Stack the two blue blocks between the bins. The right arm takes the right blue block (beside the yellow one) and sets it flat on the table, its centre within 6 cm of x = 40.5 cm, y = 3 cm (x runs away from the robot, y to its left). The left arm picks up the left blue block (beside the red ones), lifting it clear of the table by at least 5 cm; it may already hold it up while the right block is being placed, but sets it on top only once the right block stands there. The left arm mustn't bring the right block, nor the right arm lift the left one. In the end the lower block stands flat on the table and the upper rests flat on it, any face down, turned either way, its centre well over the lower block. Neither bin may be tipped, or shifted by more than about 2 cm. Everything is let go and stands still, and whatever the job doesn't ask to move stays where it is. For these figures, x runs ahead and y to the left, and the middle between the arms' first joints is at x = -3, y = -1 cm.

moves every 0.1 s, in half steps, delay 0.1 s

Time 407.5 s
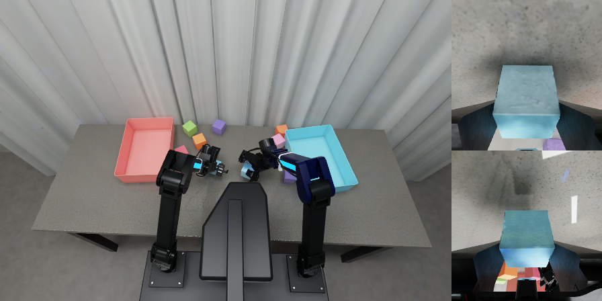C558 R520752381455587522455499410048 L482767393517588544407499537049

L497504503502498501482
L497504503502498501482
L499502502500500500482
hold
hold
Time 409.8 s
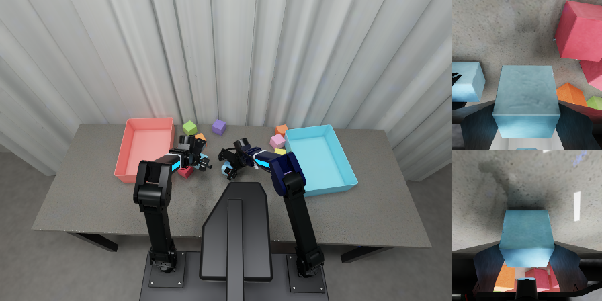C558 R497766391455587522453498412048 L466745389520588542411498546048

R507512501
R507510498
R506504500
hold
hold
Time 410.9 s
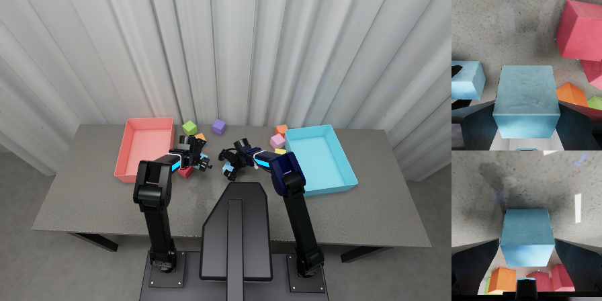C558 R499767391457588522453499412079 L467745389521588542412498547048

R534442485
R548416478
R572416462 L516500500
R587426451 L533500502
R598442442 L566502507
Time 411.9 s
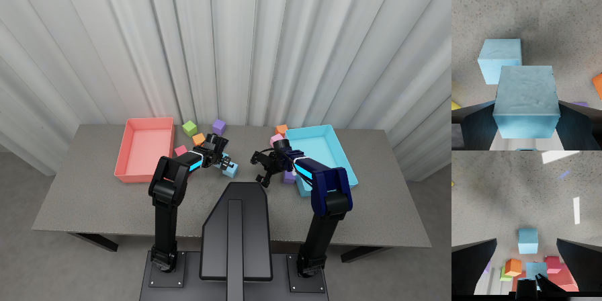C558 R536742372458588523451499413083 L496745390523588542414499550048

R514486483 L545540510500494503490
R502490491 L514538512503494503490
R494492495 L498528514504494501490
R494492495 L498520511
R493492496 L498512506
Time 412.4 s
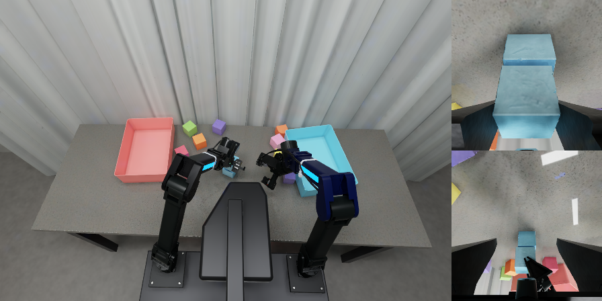C558 R538741370458588522452499412083 L503753391522588541413499550048

R494492498 L496508505
R496494499 L496504505
R497496500 L496504505
L495506503
L495506503
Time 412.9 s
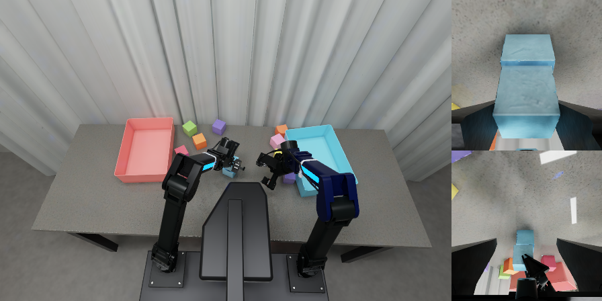C558 R538740370456587522453498412083 L502753391522588542413498549048

L497504503
hold
hold
hold
hold
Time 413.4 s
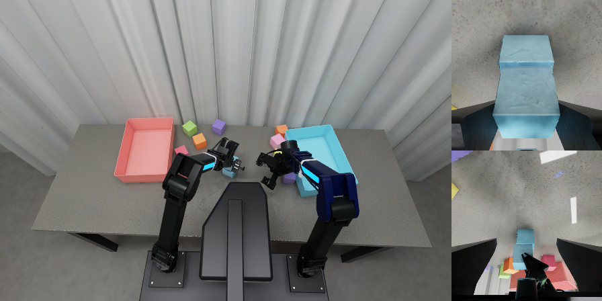C558 R538740370456587522453498412083 L502754392521588543412498548048

L500500500500500500537
L500500500500500500537
L497486492500500500527
L492474485500500500508
L478444468
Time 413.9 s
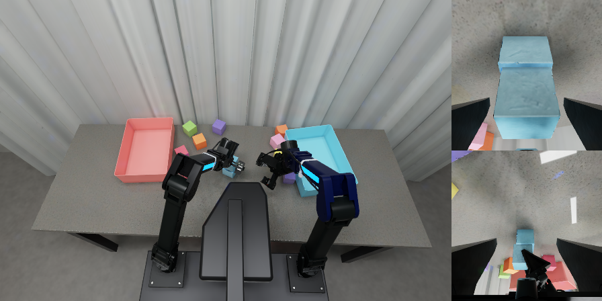C558 R538740370456587522453498412083 L501753391521588543412498548082

L467426456
L436428445
L411442441
L401462446
L409470453497506500500
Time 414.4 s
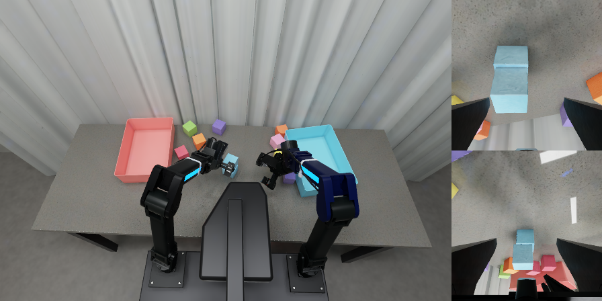C558 R537740370456587522453498412083 L487738381519588544411497545083

L434480464497506500500
L458486472498506499500
L486492483498506499500
L501496490498506499500
L505498494
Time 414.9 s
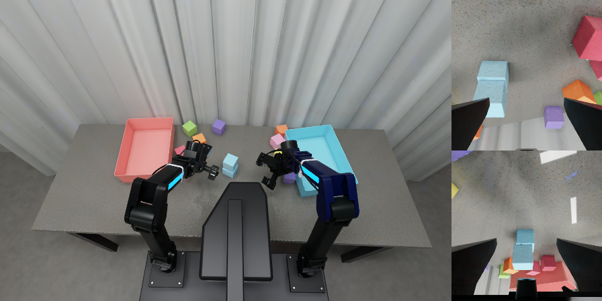C558 R537740370456587522453498412083 L473734375519588543411497545083

L507496495
L505496497
L505496497
L504496498
L504498498
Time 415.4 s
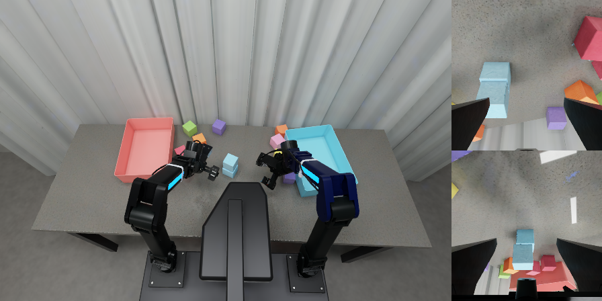C558 R537740370456587522453498412083 L474734375520589542412498547083

L501498498
hold
hold
hold
hold
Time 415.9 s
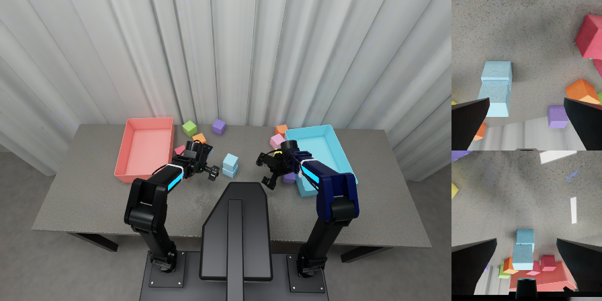C558 R537740370456587522453498412083 L474734374520588542412498547083

hold
hold
hold
hold
hold
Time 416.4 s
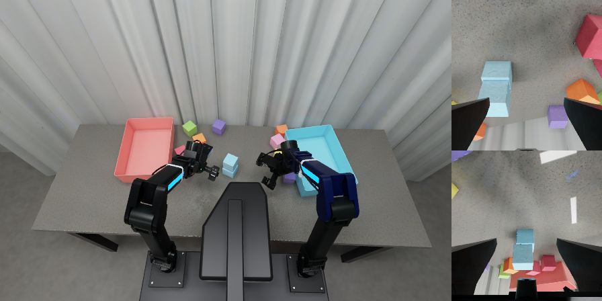C558 R537740370456587522453498412083 L474734374520588542412498547083

hold
hold
hold
hold
hold
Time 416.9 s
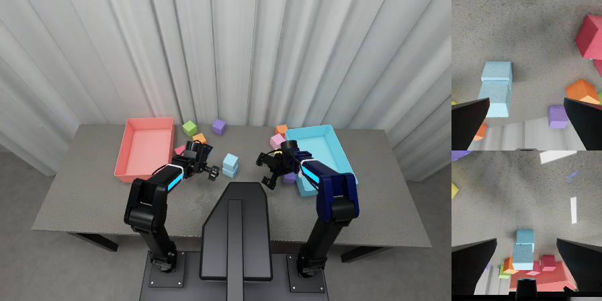C558 R537740370456587522453498412083 L474734374520588542412498547083

done
